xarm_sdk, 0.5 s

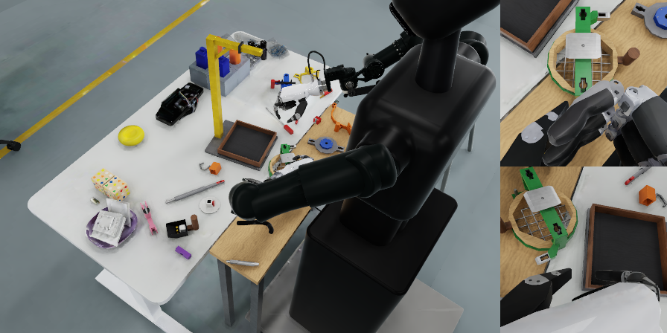R 418 -87 117, -7 65 -76, 92 34 20, 24, tips -15 121 192, -16 173 200, -26 128 150, -48 134 143, -69 139 137. L 263 62 88, 37 -34 -86, -67 -75 1, 32, tips 57 129 192, 60 183 201, 60 135 146, 80 139 136, 101 145 128. Camera -145 775 1143, 40 -48 -78, -77 -64 0
right.set_servo_cartesian([417.9, -86.6, 117.2, 165.2, -38.3, 119.4])
right.set_gripper_position(217)
right.move_thumb(-14.6, 121.1, 191.5)
right.move_index(-16.1, 173.0, 200.2)
right.move_middle(-26.3, 127.5, 149.7)
right.move_ring(-47.7, 133.9, 143.5)
right.move_little(-68.8, 139.3, 137.3)
left.set_servo_cartesian([263.2, 61.8, 87.5, 179.6, -30.2, -41.6])
left.set_gripper_position(277)
left.move_thumb(57.3, 129.1, 192.3)
left.move_index(60.1, 183.4, 201.3)
left.move_middle(59.8, 135.4, 146.1)
left.move_ring(79.7, 139.3, 136.2)
left.move_little(100.6, 144.6, 128.3)

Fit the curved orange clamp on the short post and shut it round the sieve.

right.set_servo_cartesian([393.2, -98.9, 99.2, 170.3, -36.5, 107.2])
right.set_gripper_position(280)
right.move_index(-16.1, 173.4, 200.3)
left.set_servo_cartesian([263.3, 61.9, 87.5, 179.6, -30.2, -41.6])
left.set_gripper_position(324)
left.move_thumb(57.3, 129.3, 192.2)
left.move_index(60.1, 183.3, 201.3)
